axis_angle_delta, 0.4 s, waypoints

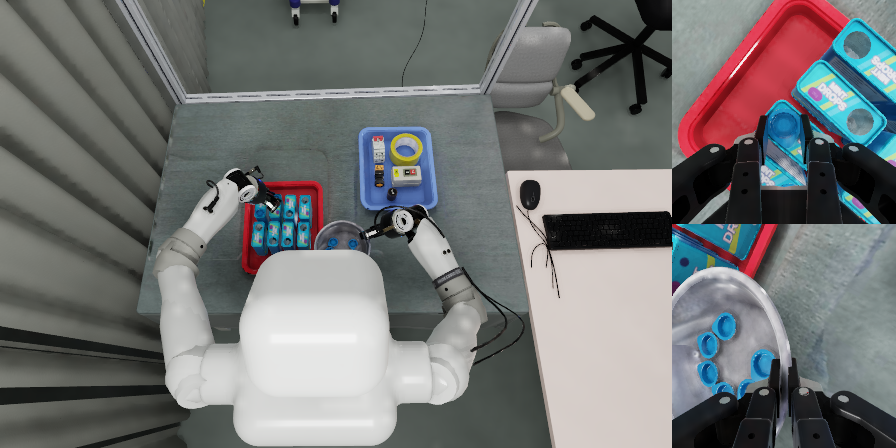R 401 -119 93, 7 57 -82, 48 -74 -48, 8. L 521 160 107, 25 -31 -91, -77 -64 1, 29. Camera -16 -39 1252, 36 1 -93, -1 -100 -1

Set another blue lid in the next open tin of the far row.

right rotation: -0.95 -0.04 0.30 0.1; gripper: 0.0
left position: -0.1 0.0 0.0; gripper: 4.2
